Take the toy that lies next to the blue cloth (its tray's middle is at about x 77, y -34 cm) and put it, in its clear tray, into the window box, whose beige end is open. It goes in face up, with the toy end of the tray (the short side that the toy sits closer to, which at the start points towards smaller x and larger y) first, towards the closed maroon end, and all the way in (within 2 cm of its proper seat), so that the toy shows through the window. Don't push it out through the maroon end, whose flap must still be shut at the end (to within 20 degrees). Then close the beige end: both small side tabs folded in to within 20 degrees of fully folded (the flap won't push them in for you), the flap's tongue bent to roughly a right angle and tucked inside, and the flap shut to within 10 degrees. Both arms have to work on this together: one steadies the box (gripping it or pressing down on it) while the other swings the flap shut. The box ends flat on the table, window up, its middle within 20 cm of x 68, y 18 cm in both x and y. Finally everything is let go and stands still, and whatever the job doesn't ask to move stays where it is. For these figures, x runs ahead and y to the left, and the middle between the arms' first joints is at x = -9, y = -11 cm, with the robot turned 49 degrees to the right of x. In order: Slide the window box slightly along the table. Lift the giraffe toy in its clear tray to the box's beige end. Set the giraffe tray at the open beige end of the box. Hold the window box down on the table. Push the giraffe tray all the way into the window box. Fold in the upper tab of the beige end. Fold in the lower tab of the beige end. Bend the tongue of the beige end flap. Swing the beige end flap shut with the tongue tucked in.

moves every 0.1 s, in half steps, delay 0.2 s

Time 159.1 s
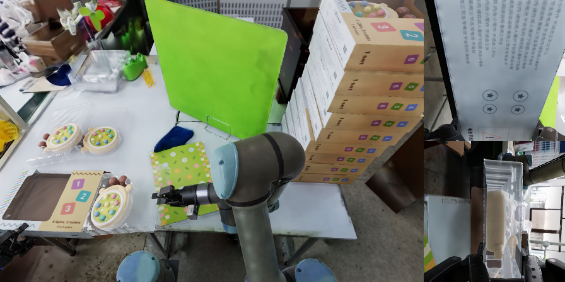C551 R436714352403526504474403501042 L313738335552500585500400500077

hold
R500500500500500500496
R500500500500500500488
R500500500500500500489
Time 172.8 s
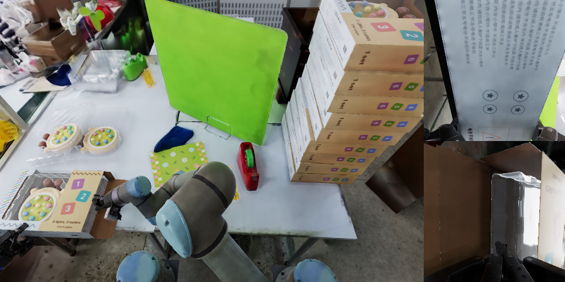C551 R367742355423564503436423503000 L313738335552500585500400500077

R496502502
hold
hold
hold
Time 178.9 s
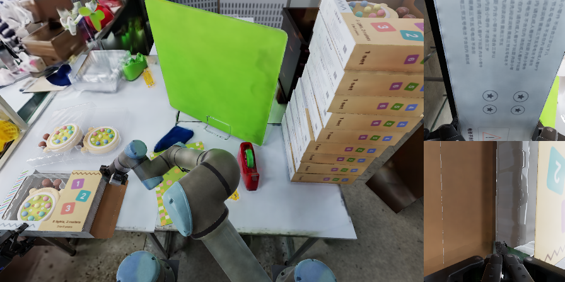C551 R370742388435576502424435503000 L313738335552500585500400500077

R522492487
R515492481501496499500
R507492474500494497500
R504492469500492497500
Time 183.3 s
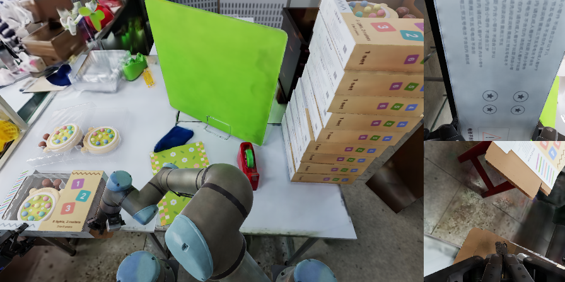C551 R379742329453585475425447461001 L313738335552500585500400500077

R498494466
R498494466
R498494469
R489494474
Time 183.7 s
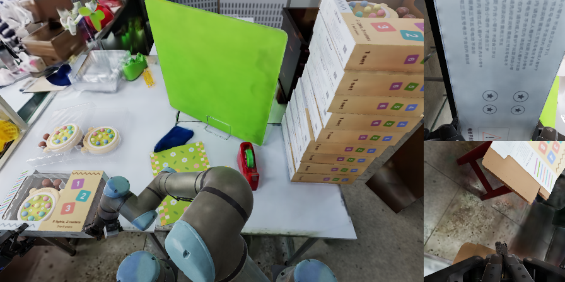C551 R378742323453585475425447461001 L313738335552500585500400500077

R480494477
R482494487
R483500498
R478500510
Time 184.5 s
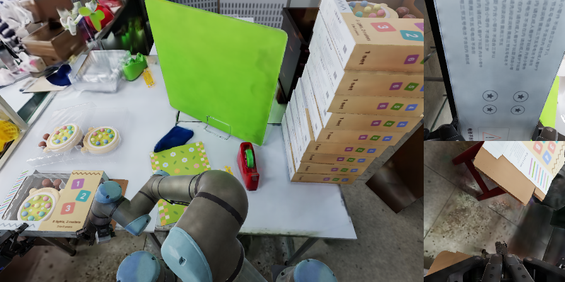C551 R373742319453585475425447461001 L313738335552500585500400500077

R496500534
R498500536
R498500523
R494498522
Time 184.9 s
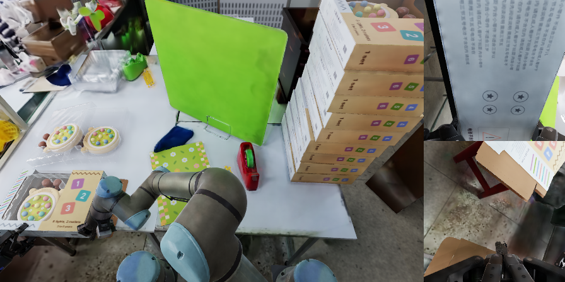C551 R372742324453585475425447461001 L313738335552500585500400500077

R487498521
R488498519
R485500514
R482500511
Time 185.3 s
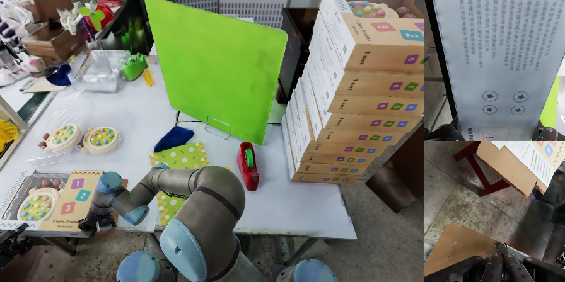C551 R371741328453585475425447461001 L313738335552500585500400500077

R484500509
R495500503
R509494505499502501500
R518488510499506504500
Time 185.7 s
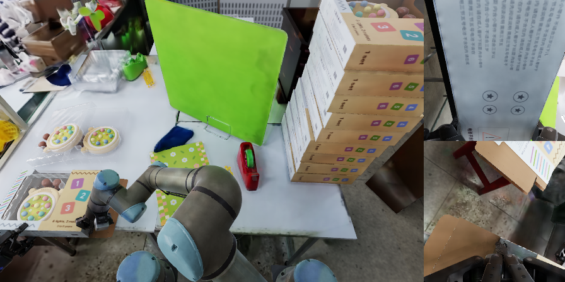C551 R368742330453585475425447461000 L313738335552500585500400500077

R525482517497508506500
R525478517497508506500
R518482513499506504500
R519482512500506503500
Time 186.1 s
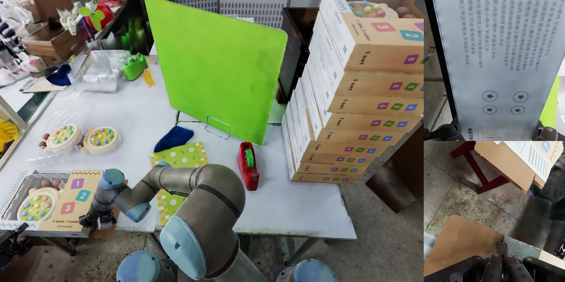C551 R371741332451583475425445464001 L313738335552500585500400500077

R521482513499506504500
R528480517499508504500
R525480517497508506500
R519484512499506504500
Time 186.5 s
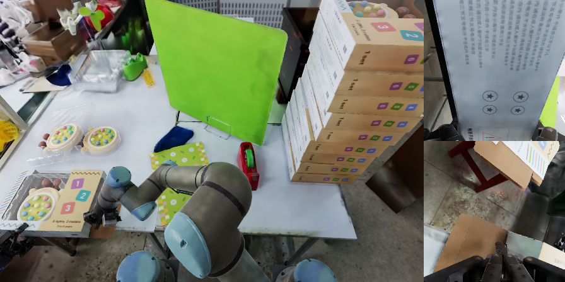C551 R375738334448582476424443468001 L313738335552500585500400500077

R518486516499508507514
R521488519499512507508
R524488524499516507507
R522488523499516507495
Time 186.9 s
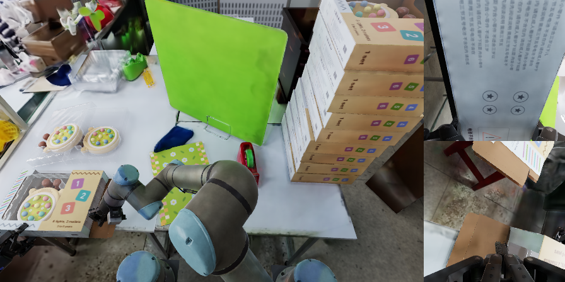C551 R379736336444580478425440472008 L313738335552500585500400500077

R517490518500512506500
R518490519500510506508 L500492500
R520490520499512507508 L500484500
R524490524499516510508 L500478500
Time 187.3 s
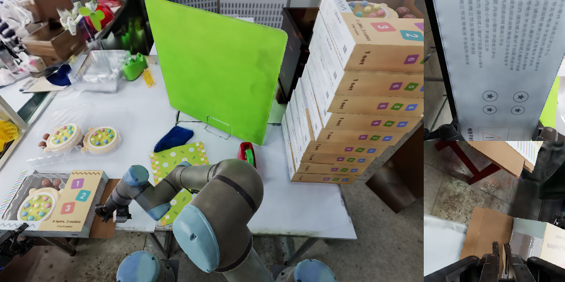C551 R383735340439578483425437480009 L313738335552500585500400500077

R525488523499516510500 L499476499
R519490517500510506500 L499482499
R517490518499510504508 L499482499
R515490516499510504508 L497484500
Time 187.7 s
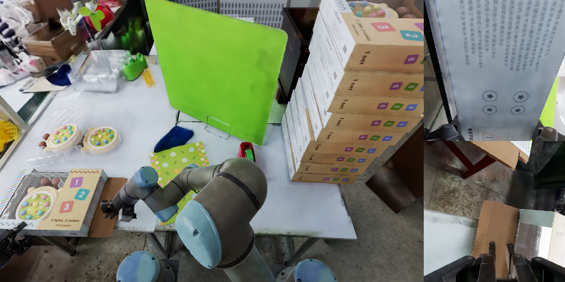C551 R387735344434575488427433486017 L313735335553500585499400500077

R518490519499512507507 L497482500
R518490516500510506500 L499484501
R516492515500510506500 L499484499
R515492513500510506500 L499484499
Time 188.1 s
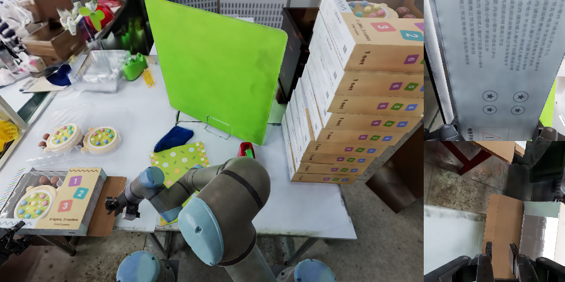C551 R390734346432573492428431491025 L313732335553500585499400500077

R511492512499508504500 L500488500
R509492511500506503508 L500488500
R509492511500506503508 L500490500
R510492509502506504507 L497490500
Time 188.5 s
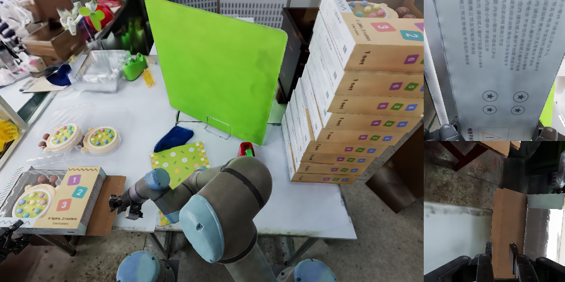C551 R392733348429571495430429496025 L313730335553500585500400500077

R510494509500506503500 L497492500
R509494508 L497492500
R508494510500504503500 L497490500
R506492508 L497490500
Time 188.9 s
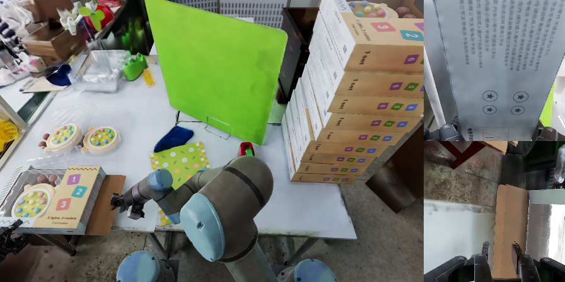C551 R394733350428570498430428498033 L313729335553500585499400500077

R506494505500504503500 L497492500
R506496505 L497494500
R506494505500504503500 L497494500
R505494507 L499492499
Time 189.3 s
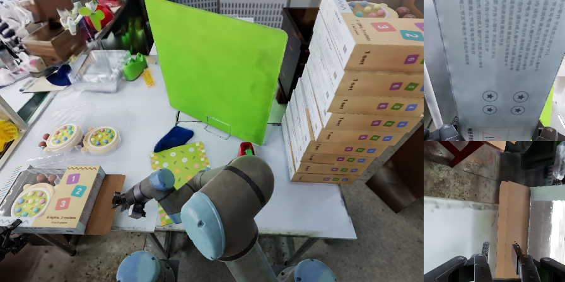C551 R395733351427569499431427500033 L313728335553500585499400500077

R504494504500504503500 L500494500
R506496505 L500496500
R506496505 L500496500
R506496505499504501500
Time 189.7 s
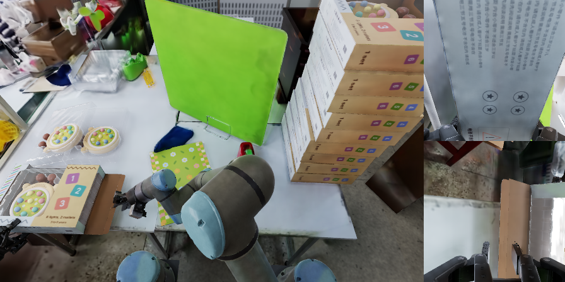C551 R395732352427568500432427501033 L313727335553500585500400500077

R504494504 L500496500
R506494505 L500496500
R505494507501502501500 L500496500
R506494505 L500496500
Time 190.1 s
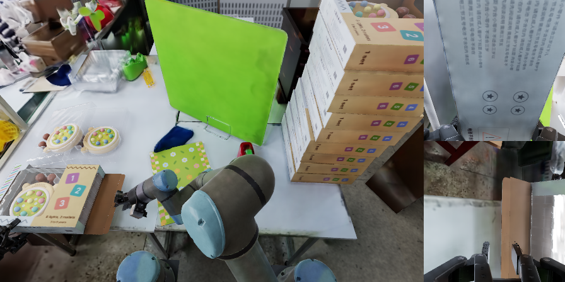C551 R396732352426568501433426503033 L313726335553500585500400500077

R503494503
R503496503
R501494501
R501494501
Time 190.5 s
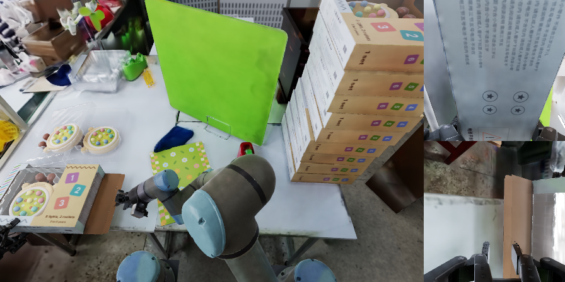C551 R397732353426567502433426503033 L313726335553500585500400500077

hold
hold
hold
hold
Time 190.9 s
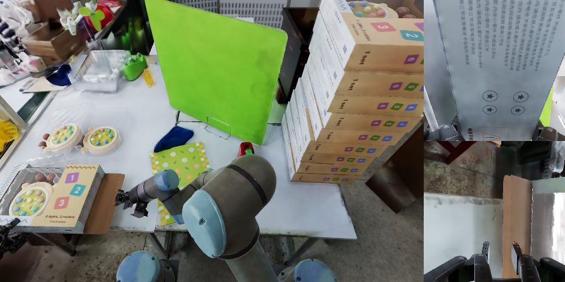C551 R397731353426567502433426503033 L313726335553500585500400500077

R492508500500500503500
R483518504500500506500
R478526504
R482526502499500504500
R480518501
R479512500
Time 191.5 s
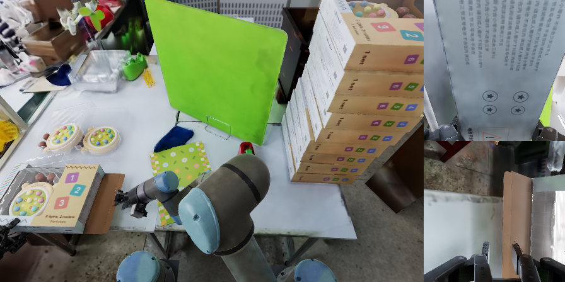C551 R394734354424565502435424503033 L313726335553500585500400500077

R477506498
R481508497
R487508499
R489506501
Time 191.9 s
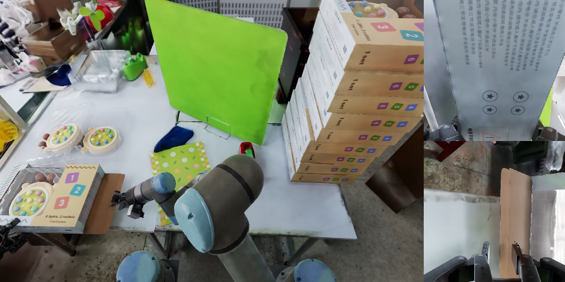C551 R390735354423564502436423503033 L313726335553500585500400500077

R489506501
R486506498
R486508498
R489508498
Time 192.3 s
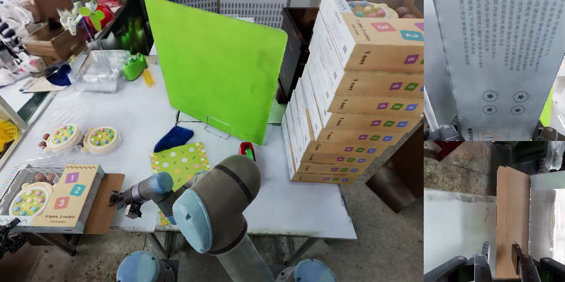C551 R388735354423564502436423503033 L313726335553500585500400500077

R490508499
R493506499
R493506499
R494506497498500496494
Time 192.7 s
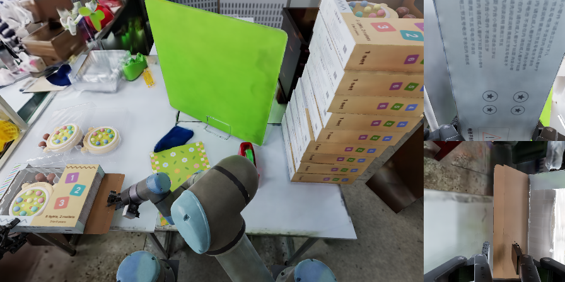C551 R386736354423564502436423503033 L313726335553500585500400500077

R494506497498500493494
R496506499500500492488
R496500502501498493493
R497502500501498493487
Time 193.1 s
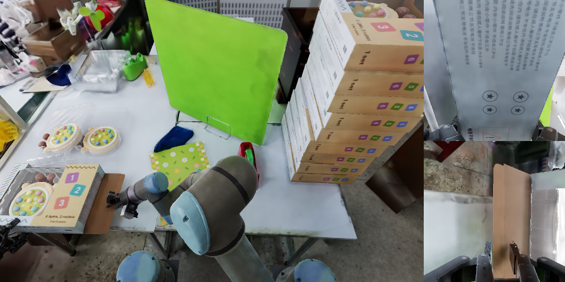C551 R385737354425566502434425503027 L313726335553500585500400500077

R496500499500500494493
R496502499500500482494
R496500499498500469500
R497498500499498459500
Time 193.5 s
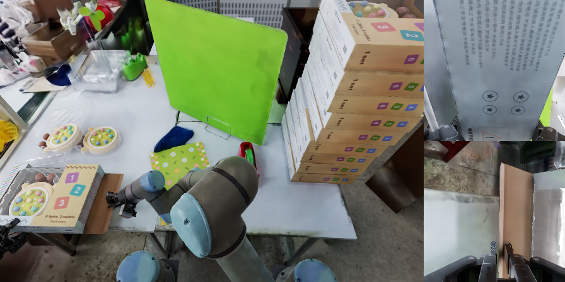C551 R385737354429570502430429503013 L313726335552500585500400500077

R499500499498500460500
R499500499499500462500
R499500499499500462500
R499500499499500462500
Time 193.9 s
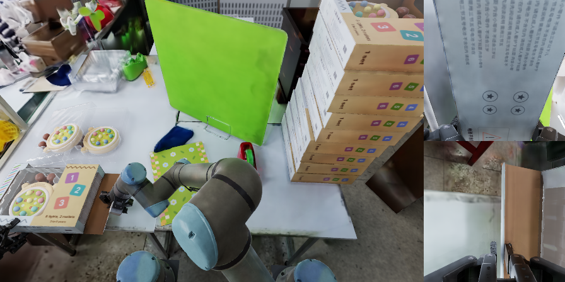C551 R385737354447585501415447503014 L313726335552500585500400500077

R499502499500498465500
R500506497500500465500
R499506499500500465500
R499506499498500463500
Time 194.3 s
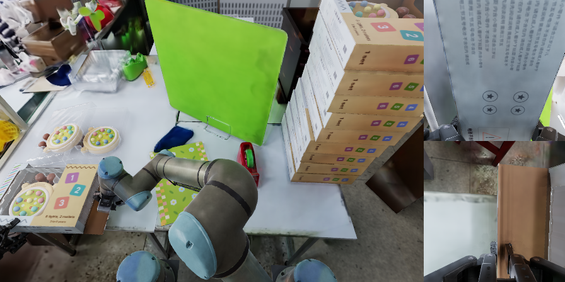C551 R385737354469595500405469503014 L313726335552500585500400500077

R499506499498500463500
R500506497498500463500
R500506497500500465500
R500506497499500477487
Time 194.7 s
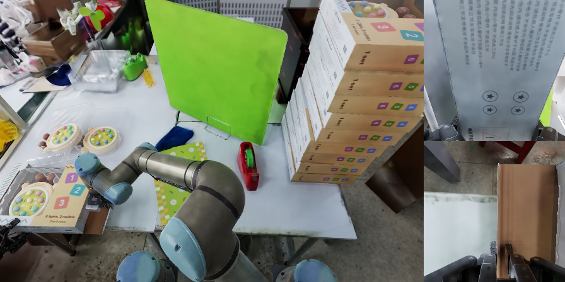C551 R385737354491600499400491503014 L313726335553500585500400500077

R500506497500500492487
R501506499500500500488
R499504499
hold
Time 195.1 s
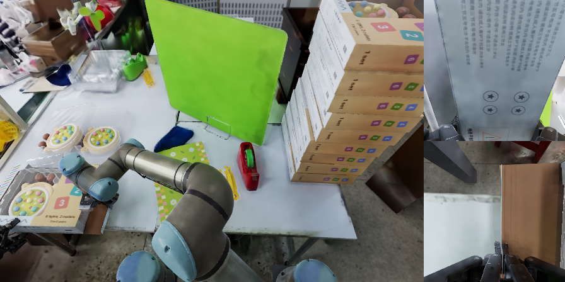C551 R385737354504600499400504503003 L313726335552500585500400500077

hold
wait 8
R499500499500500500524
R499500499500500500524
R499500499500500500523
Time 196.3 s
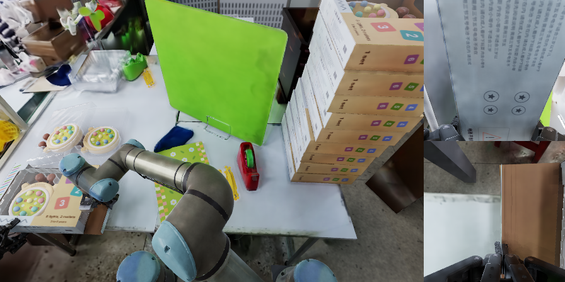C551 R385737354504600499400504503003 L313726335552500585500400500077

R503502500499500499510
hold
hold
hold
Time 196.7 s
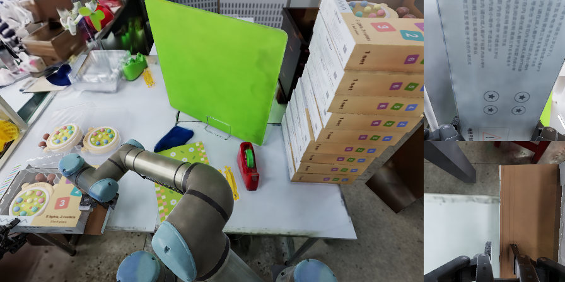C551 R384737354504600499400504503026 L313726335553500585500400500077

hold
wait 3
R501504501501500514506
R501506501502500528506
R500504500502500537510
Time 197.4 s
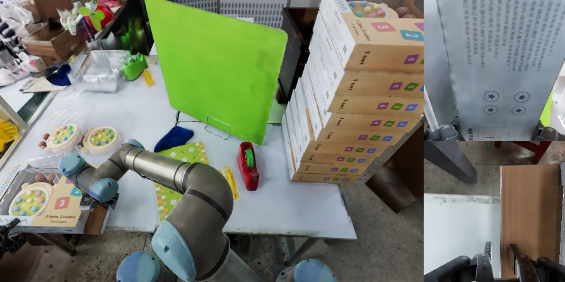C551 R384738354503600499400503503027 L313726335553500585500400500077

R494498500500500535505
R492500500500500535508
R492500500500500535500
R492500500502500534509
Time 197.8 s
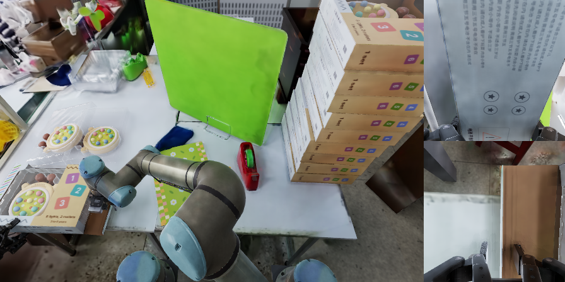C551 R384740354482598499402482503037 L313726335552500585500400500077

R492500500502500534505
R489496501502500540505
R487492499502500542500
R486490501501502544500
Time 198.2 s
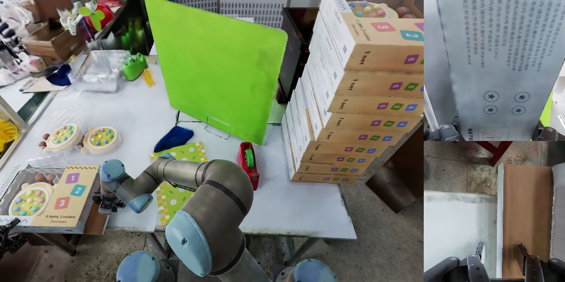C551 R383741354461592500408461503046 L313726335552500585500400500077

R486490501501502544500
R483490501500500535500
R479482500500500527500
R479482500499500516500
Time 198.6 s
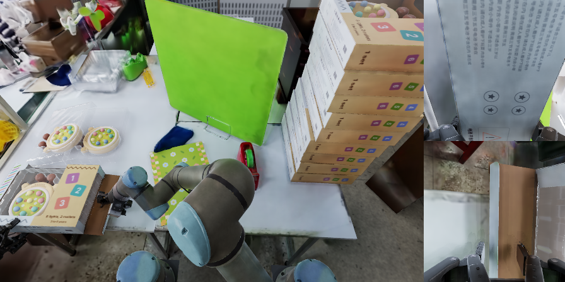C551 R380739354435576501424435503046 L313726335552500585500400500077

R489476498499500510500
R497472497
R503464500
R504460501
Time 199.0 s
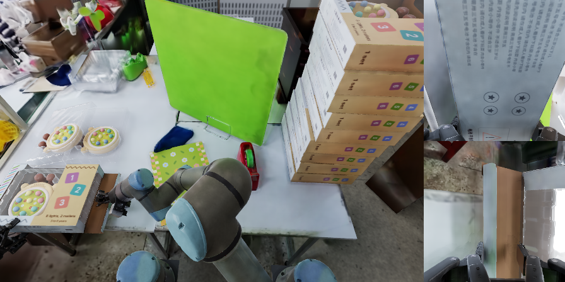C551 R377736354430571501429430503046 L313726335552500585500400500077

R503468500
R499468499
R496468499
R492460500
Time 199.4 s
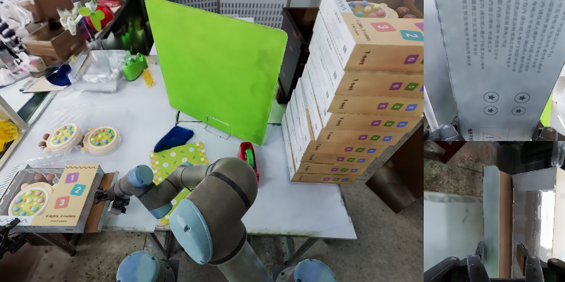C551 R378731355430571501429430503046 L313726335552500585500400500077

R493472499
R490472499
R486472498
R482464500
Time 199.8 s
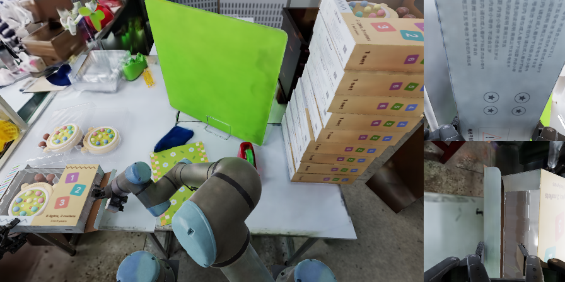C551 R377727355430571501429430503046 L313726335552500585500400500077

R487474499
R484476499
R480476498
R473472500
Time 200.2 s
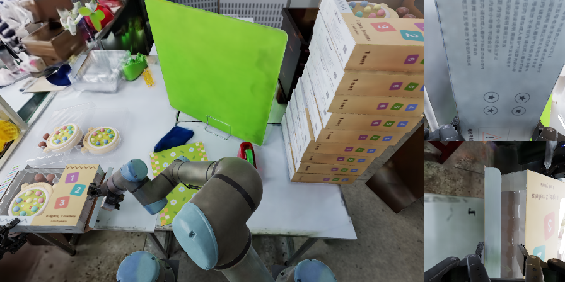C551 R375723355430571501429430503046 L313726335552500585500400500077

R484482499
R484486499
R486492498
R480490498
